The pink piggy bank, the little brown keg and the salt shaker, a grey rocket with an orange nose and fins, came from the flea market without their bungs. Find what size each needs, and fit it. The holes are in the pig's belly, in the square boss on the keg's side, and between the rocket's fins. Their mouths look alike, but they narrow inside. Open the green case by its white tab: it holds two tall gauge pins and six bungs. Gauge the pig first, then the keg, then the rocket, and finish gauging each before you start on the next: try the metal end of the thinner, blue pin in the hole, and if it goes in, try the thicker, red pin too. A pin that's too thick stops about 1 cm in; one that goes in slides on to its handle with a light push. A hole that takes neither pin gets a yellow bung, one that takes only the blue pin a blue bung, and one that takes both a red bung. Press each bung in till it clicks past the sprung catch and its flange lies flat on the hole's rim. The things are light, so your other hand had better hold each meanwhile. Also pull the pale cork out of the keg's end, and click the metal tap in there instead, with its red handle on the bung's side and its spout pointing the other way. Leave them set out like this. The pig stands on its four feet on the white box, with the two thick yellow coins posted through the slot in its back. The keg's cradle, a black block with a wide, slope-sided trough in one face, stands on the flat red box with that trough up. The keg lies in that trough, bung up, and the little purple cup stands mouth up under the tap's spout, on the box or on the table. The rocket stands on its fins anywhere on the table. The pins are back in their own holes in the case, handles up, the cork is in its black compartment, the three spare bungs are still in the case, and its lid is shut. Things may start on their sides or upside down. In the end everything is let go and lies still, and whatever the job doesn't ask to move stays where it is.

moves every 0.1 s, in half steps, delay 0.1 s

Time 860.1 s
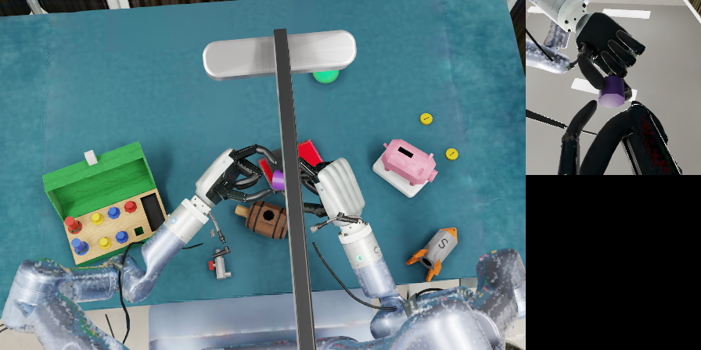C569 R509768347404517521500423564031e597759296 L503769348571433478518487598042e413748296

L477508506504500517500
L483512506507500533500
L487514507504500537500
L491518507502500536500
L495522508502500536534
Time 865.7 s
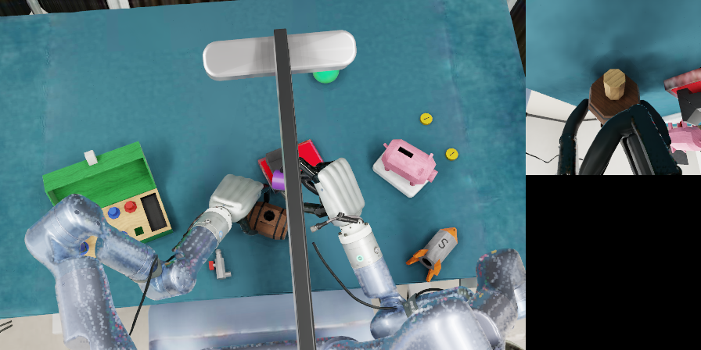C569 R509768347404517521500423564031e597759296 L498824347567570475534500594061e429731316

hold
hold
hold
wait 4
R495506506498498484490 L500486498
R491512511495496467490 L500472498
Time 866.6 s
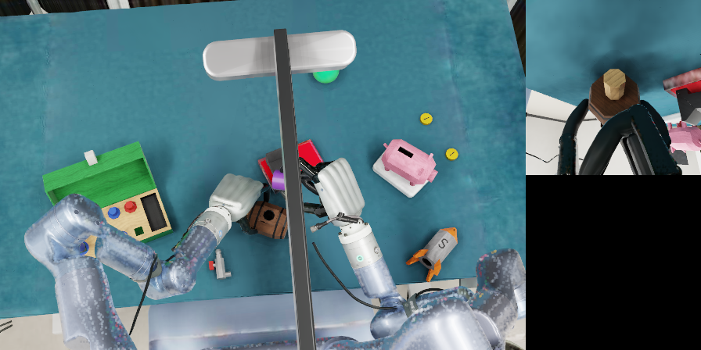C569 R508768347404520521498423564031e597758296 L498824347567570475534500594062e428731316

R486524523494494463490 L484478498501498492490
R479534532494494463490 L469492493499494486490
R476542542494494465490 L450504483497494488490
R473544545495494467490 L448504478499496488490
R482532534496498477490 L459504486501498492490
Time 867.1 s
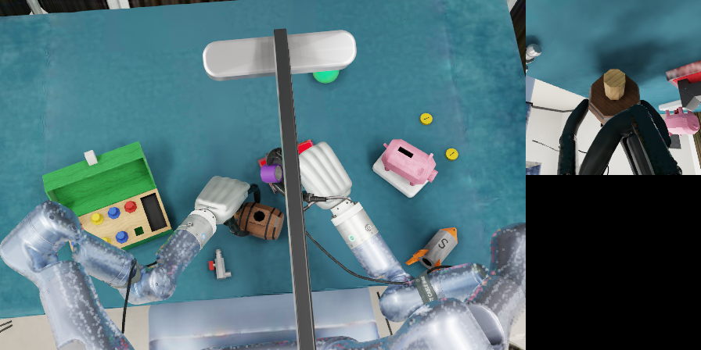C569 R504776354414550515472431567031e601749304 L492820345574563477532498595062e420730313

R482532534496498477490 L459504484
R482544542497496474490 L452500481
R484538541498496478490 L452502483
R486542541499496476490 L459504484499502510490
R483550543497496472490 L462506482500504516490
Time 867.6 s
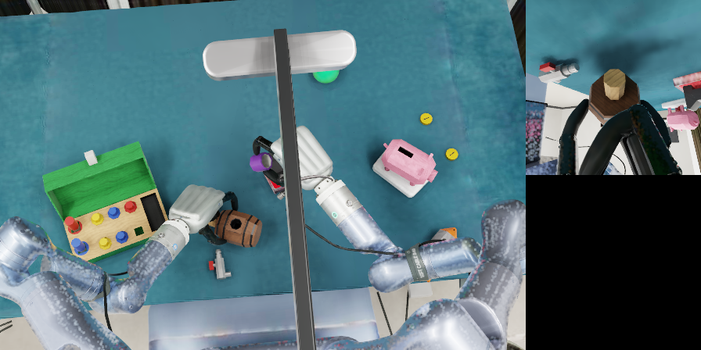C569 R499787363427567511456441568031e596744312 L481820341575563477532497595062e410729307

R488542537497496476490 L467504485501504514490
R489546531497496476490 L469504489501502510490
R491558531499496470490 L469506489501500508490
R490544521498498478490 L475506489
R489546511497496476490 L488504495
